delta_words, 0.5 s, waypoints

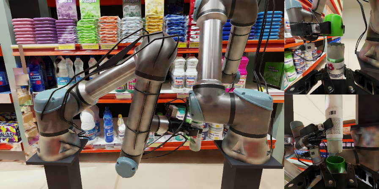R 251 239 708, -40 -3 -92, 92 0 -40, 54. L 251 354 707, 92 27 28, 29 1 -96, 48. Camera 866, 0 25 97, 100 2 0

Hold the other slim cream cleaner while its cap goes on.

R left 4 down 1 near 4 tipnear 2 ccw 1 tipleft 1 close 40 L right 0 tipaway 0 close 39
